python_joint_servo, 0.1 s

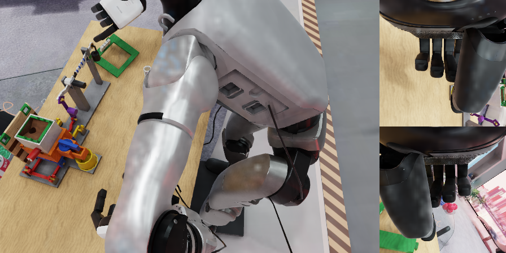R joints -24 -66 -24 15 -112 -25 -60, 314 -262 287, 63 -17 -76, 31 95 4, 73, tips 9 64 197, -10 195 197, -14 79 131, -32 79 122, -51 87 115. L joints -21 87 -80 -10 -61 -64 40, 139 199 279, 56 -83 -7, -71 -52 48, 57, tips -53 -79 190, -71 -189 184, -50 -79 119, -66 -78 108, -83 -83 96. Camera -54 359 879, 8 -48 -87, -99 -17 0
right.servo_j([-0.423, -1.155, -0.411, 0.261, -1.954, -0.432, -1.045])
right.gripper.move(0.073)
right.move_thumb(0.009, 0.064, 0.197)
right.move_index(-0.010, 0.195, 0.197)
right.move_middle(-0.014, 0.079, 0.131)
right.move_ring(-0.032, 0.079, 0.122)
right.move_little(-0.051, 0.087, 0.115)
left.servo_j([-0.360, 1.525, -1.400, -0.170, -1.058, -1.123, 0.693])
left.gripper.move(0.057)
left.move_thumb(-0.053, -0.079, 0.190)
left.move_index(-0.071, -0.189, 0.184)
left.move_middle(-0.050, -0.079, 0.119)
left.move_ring(-0.066, -0.078, 0.108)
left.move_little(-0.083, -0.083, 0.096)

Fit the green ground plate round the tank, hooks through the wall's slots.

right.servo_j([-0.412, -1.179, -0.306, 0.293, -1.914, -0.329, -1.023])
right.gripper.move(0.070)
left.gripper.move(0.062)
left.move_index(-0.071, -0.188, 0.184)
